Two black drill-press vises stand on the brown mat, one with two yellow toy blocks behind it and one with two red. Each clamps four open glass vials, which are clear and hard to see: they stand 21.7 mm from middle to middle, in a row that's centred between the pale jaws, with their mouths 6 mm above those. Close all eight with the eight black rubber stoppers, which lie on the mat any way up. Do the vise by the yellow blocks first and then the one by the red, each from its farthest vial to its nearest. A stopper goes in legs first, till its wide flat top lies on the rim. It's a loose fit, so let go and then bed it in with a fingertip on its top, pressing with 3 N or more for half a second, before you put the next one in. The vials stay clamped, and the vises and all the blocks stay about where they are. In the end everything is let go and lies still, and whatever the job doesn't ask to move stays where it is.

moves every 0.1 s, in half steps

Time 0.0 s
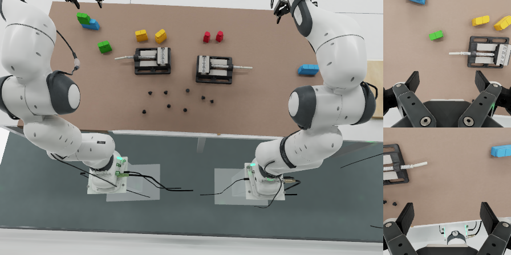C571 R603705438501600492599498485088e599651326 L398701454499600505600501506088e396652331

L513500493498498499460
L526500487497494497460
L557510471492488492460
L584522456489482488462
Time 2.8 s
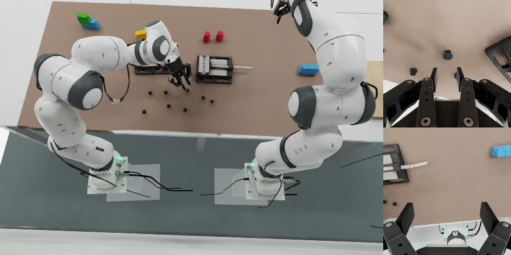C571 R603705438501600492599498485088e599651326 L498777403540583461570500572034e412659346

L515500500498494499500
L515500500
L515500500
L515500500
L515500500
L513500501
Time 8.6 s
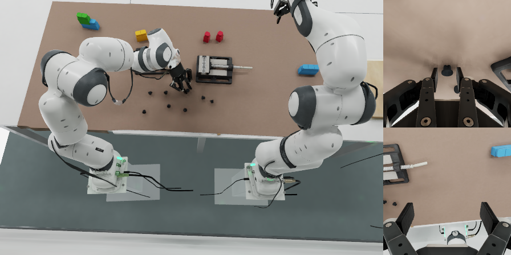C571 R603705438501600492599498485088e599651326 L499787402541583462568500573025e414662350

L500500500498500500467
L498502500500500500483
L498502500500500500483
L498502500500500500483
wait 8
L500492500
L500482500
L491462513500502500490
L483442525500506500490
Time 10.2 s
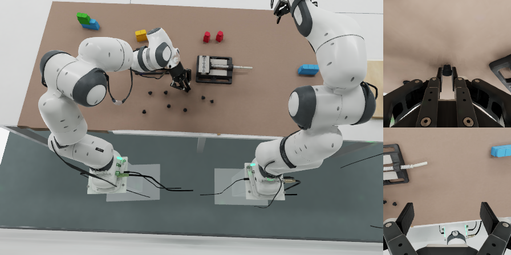C571 R603705438501600492599498485088e599651326 L499785403542583463568499574018e413661350

L467416549499514502490
L452398572499522502490
L433400605499530504490
L421410629501534506490
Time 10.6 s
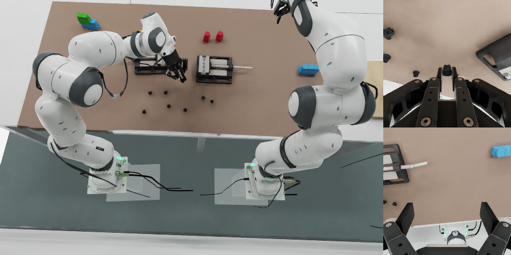C571 R603705438501600492599498485088e599651326 L492771412539583460574498567018e410660349

L414434643500538506490
L414456649498540507490
L417482655496540507490
L420500658494540508490
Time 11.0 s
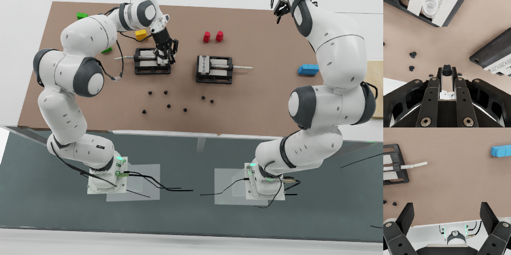C571 R603705438501600492599498485088e599651326 L478760430531584455585496553018e408665358

L428518650493536506490
L433528638493532506490
L443538617494526508490
L450544599496522507490
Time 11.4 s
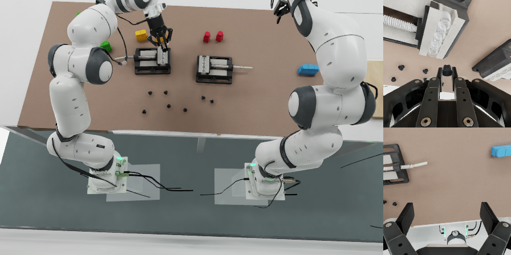C571 R603705438501600492599498485088e599651326 L470762447525582449592496540018e409679373

L461542576496516509490
L467540558498512509490
L473532540499508511490
L476526527500506510490
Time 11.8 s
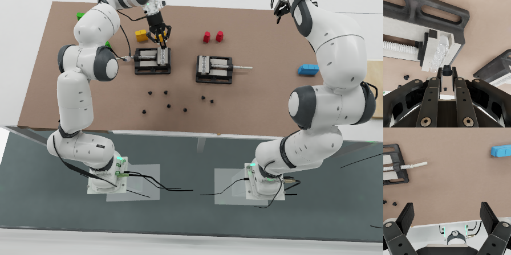C571 R603705438501600492599498485088e599651326 L467766454524581447593495535018e410688381

L478522518501506512490
L479518514501504512490
L480518511499504513490
L480518511499504513490
L480518511499504513490
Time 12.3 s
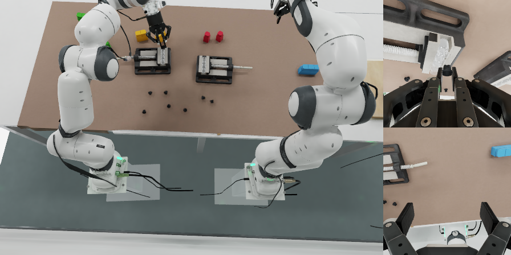C571 R603705438501600492599498485088e599651326 L467767454524581447594495535018e410689381

L483518513501504512490
L483516513501504512490
L482516511501502512490
L480516511501502512490
L480516511501502512490
L480516511501502512490
L480516511501502512490
L480518511501502512490
L486520510499502511490
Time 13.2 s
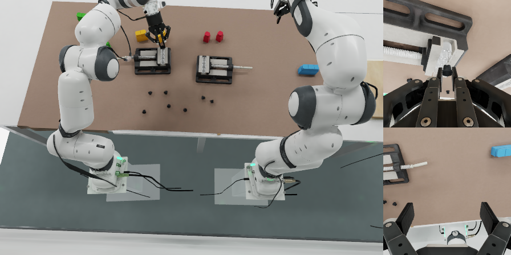C571 R603705438501600492599498485088e599651326 L466768455521582447594497533018e410690382

L494518508498500507490
L496516507498500507490
L495514505
L495510505
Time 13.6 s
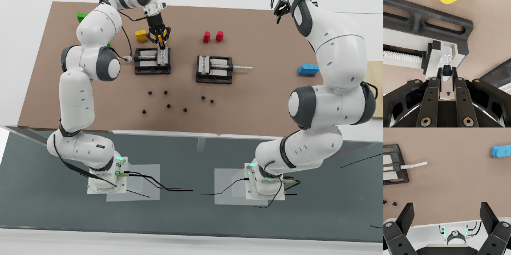C571 R603705438501600492599498485088e599651326 L466770455520582447594498533018e411692382

L495506503
L495504503
L493504504
L493504504
L493504504
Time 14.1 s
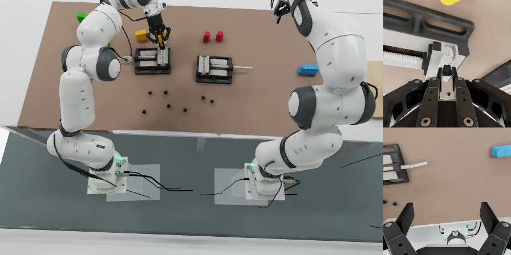C571 R603705438501600492599498485088e599651326 L465770455520582447594499533018e411692383

L497504503
L500504502
L502502501
hold
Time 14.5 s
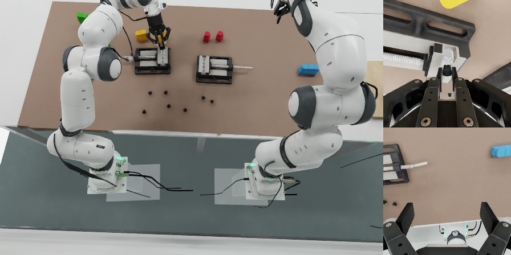C571 R603705438501600492599498485088e599651326 L465771456519582447595500532018e411693383

hold
hold
hold
hold
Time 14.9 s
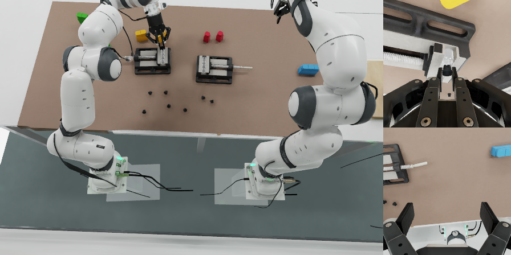C571 R603705438501600492599498485088e599651326 L465771456518582447594500533018e411693383

hold
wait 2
L500504500
L500508500
L500508500
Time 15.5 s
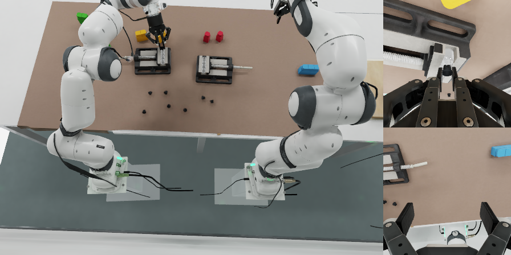C571 R603705438501600492599498485088e599651326 L465771456518582446594501533018e412693383

L502510500
L502508501
L500508502
L500508502
L500508502
L500508502
L500508502
L500508502
L500508502
L500508502
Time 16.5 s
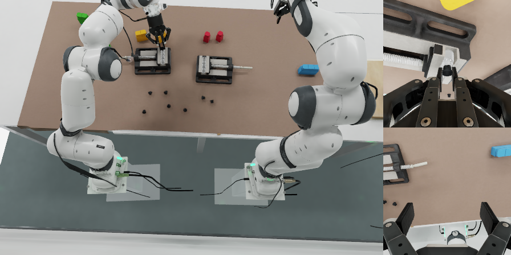C571 R603705438501600492599498485088e599651326 L465772456518582446594501533018e412694383

L500508502
L500504500
hold
L500498500501500498514
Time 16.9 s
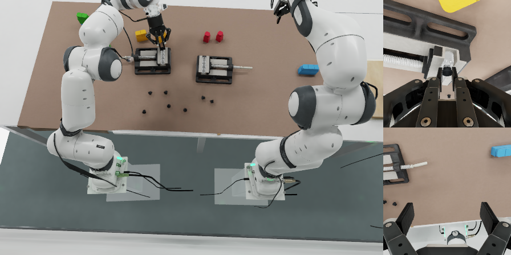C571 R603705438501600492599498485088e599651326 L465773456518582446594501533018e412694384

L500492500501500498513
L502486500501500498513
L502480500501500498505
L504478499
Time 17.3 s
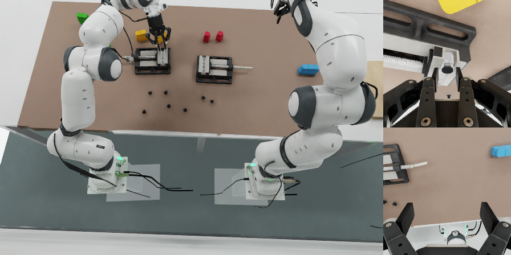C571 R603705438501600492599498485088e599651326 L465773456518583447594501534031e412694384

L504474499
L504476499
L504480499
L503480497
L503480497
L503480497
L503480497
L503480497
L503480497
L503482497
L503484495
L502488493
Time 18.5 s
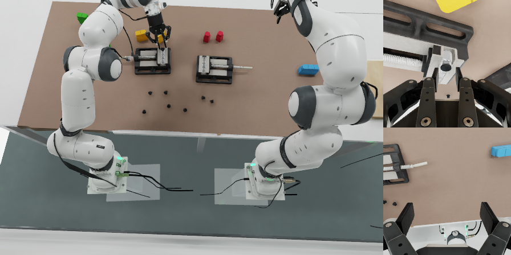C571 R603705438501600492599498485088e599651326 L465771457518583448594500534030e412694383

L502490493
L500492492
L500494492
L500494492
L500494492
L500494492
L500494492
L500494492
L500494492
L500494494
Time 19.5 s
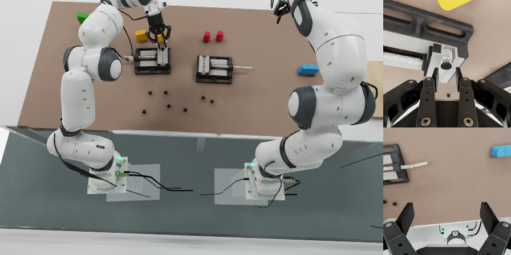C571 R603705438501600492599498485088e599651326 L465770457518583447594500533030e412693383

L501496496
L501498496
hold
hold
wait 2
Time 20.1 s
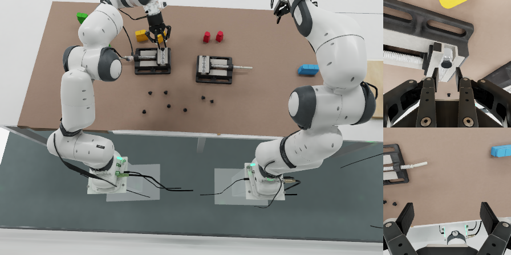C571 R603705438501600492599498485088e599651326 L465770456518583447594500533030e412693383

L501504498498500499474
L501508498498500499474
L501512498498500499475
L502516500500500498490
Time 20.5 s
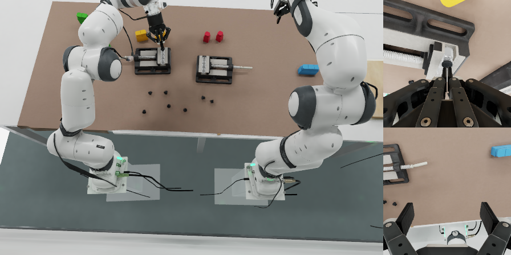C571 R603705438501600492599498485088e599651326 L465770456518583447594501533004e412693383

L502518501
L503520503
L503522505
L504524507
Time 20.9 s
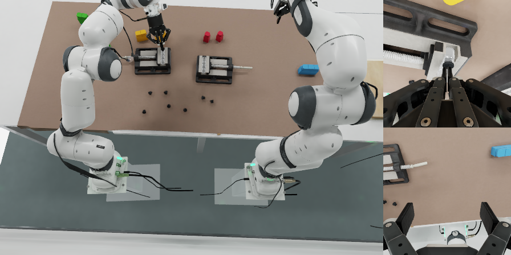C571 R603705438501600492599498485088e599651326 L465771455517582446594502533004e412693383

L504524509
L504524509
L504528509
L504532509
L504536509
L504540509
L502542510
L502546510
L502546510
L502546510
L502546510
L502546510
L502546510
L502546510
L502546510
L502546510
L502546510
L502546510
L502546510
L502546510
L502534510503500497530
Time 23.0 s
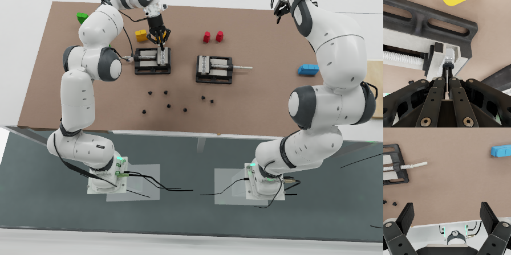C571 R603705438501600492599498485088e599651326 L465772455518582446594501533004e412693383

L502524510503500497530
L502508510503500497529
L504492509503500497517
L509486494504508499505
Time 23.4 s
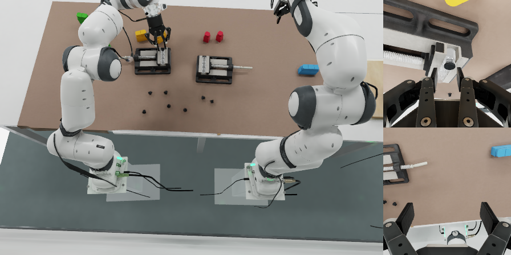C571 R603705438501600492599498485088e599651326 L465771455518582446594501533034e412692383

L509480479506516500500
L509482446507532504500
L506490416510548508500
L503498380510568514500
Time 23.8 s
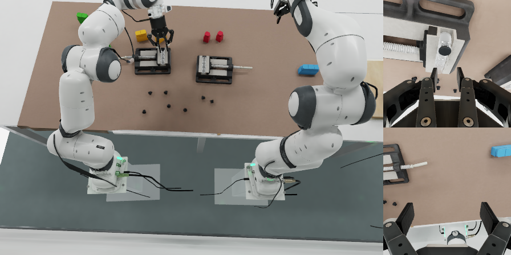C571 R603705438501600492599498485088e599651326 L468768447511582444598501520034e413688379

L502502357510582516500
L503506345506588517500
L500506341502592518500
L496508344494590516500
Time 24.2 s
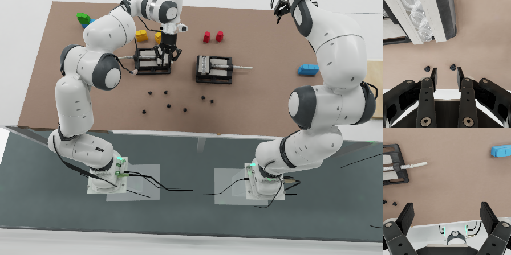C571 R603705438501600492599498485088e599651326 L471768423482582445597507478034e419677369

L493508349487590516500
L492512352478588518500
L493516355471586517500
L497530373469578516500
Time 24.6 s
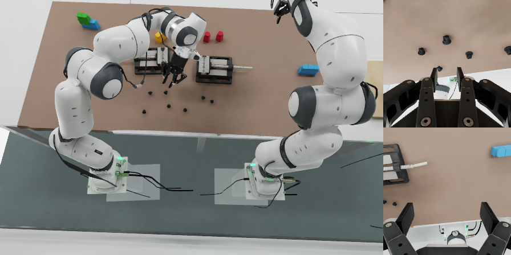C571 R603705438501600492599498485088e599651326 L473769398453572449579508439034e424672361

L500542391471568516500
L499546420474554513500
L498550443476544510500
L499544469481532507500
